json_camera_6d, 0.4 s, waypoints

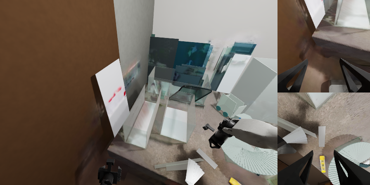R 508 347 756, -1 77 63, 83 -35 44, 59. L -180 498 739, -5 3 100, 99 10 5, 89. Base. Camera 908, 0 -79 -61
{"right": {"position": [0.508, 0.347, 0.756], "rotation": [-0.562, -0.528, 0.636, 0.827, -0.349, 0.441], "gripper": 0.059}, "left": {"position": [-0.180, 0.498, 0.739], "rotation": [0.103, -0.994, 0.037, 0.993, 0.105, 0.045], "gripper": 0.089}, "base": [0.000, 0.000, 0.000]}

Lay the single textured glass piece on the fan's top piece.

{"right": {"position": [0.498, 0.434, 0.849], "rotation": [-0.530, -0.520, 0.670, 0.848, -0.325, 0.418], "gripper": 0.059}, "left": {"position": [-0.180, 0.499, 0.739], "rotation": [0.103, -0.994, 0.036, 0.994, 0.104, 0.045], "gripper": 0.089}, "base": [0.000, 0.000, 0.000]}
